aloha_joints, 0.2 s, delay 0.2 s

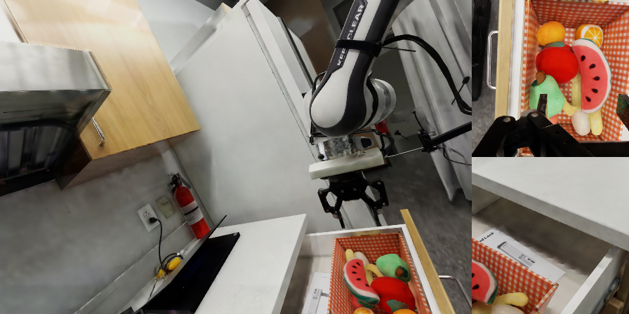R joints -19 -4 12 -145 19 142 58, 462 -26 255, 6 18 -98, 98 17 9, 66. Camera 329 444 565, 64 -76 -7, -71 -55 -44
[-0.327, -0.072, 0.208, -2.524, 0.339, 2.471, 1.015, 0.79]

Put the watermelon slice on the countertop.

[-0.330, 0.068, 0.209, -2.336, 0.175, 2.341, 1.179, 0.79]
